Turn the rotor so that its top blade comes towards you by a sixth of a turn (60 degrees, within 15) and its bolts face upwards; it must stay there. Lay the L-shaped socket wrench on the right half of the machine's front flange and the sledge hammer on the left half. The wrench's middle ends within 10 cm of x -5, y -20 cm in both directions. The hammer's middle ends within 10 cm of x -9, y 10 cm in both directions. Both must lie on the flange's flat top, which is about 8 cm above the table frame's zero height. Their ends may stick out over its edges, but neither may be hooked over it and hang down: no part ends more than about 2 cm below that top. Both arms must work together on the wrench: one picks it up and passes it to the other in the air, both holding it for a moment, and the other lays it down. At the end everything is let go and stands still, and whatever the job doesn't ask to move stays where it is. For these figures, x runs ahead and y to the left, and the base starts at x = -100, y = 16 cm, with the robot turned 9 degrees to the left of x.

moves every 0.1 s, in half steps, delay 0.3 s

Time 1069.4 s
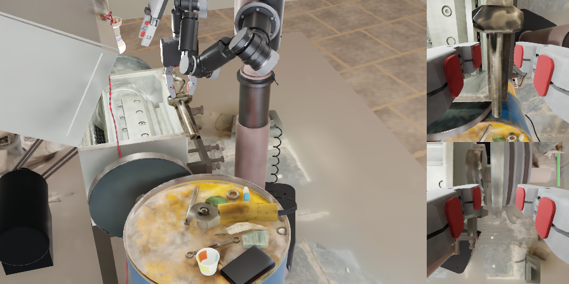C537 R409797847461592491476500597062e496725887 L462797726499600507597499524059e475740683 E514558

hold
hold
hold
hold
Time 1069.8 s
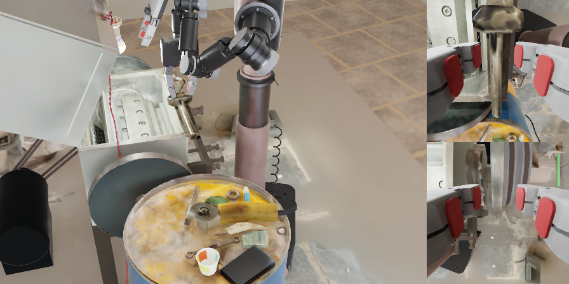C537 R409797847461592491476500597062e496725887 L462797726499600507597499524059e475740683 E514558

done
